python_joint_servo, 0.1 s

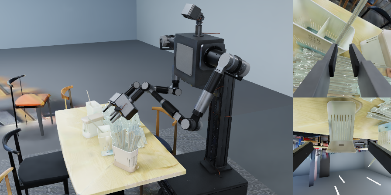R joints 94 -95 -86 -100 23 49 147, 548 -212 120, 81 30 -50, -35 94 -1, 82. L joints -115 -93 158 -97 15 85 -89, 578 37 173, 69 -15 -71, 19 -91 37, 16. Camera 967 1666 927, -33 -88 -34, -94 35 0
right.servo_j([1.634, -1.664, -1.509, -1.738, 0.406, 0.857, 2.558])
right.gripper.move(0.082)
left.servo_j([-2.010, -1.622, 2.753, -1.696, 0.265, 1.490, -1.556])
left.gripper.move(0.016)

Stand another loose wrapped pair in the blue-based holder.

left.servo_j([-1.988, -1.655, 2.742, -1.670, 0.208, 1.531, -1.671])
